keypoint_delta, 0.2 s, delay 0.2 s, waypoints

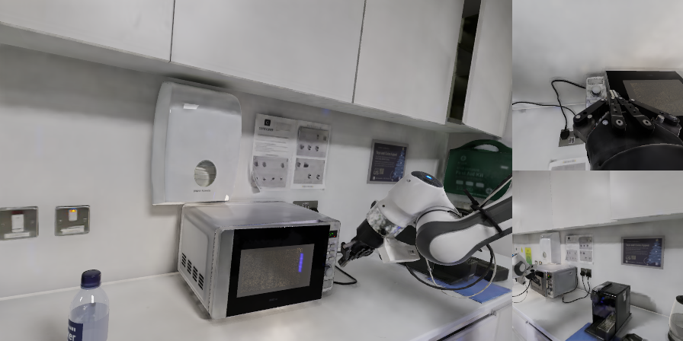R 286 315 825, -35 82 45, -85 -8 -52, 0. Camera 469, 1 9 100, 100 -10 0

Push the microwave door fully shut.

R463530478490467538491470538
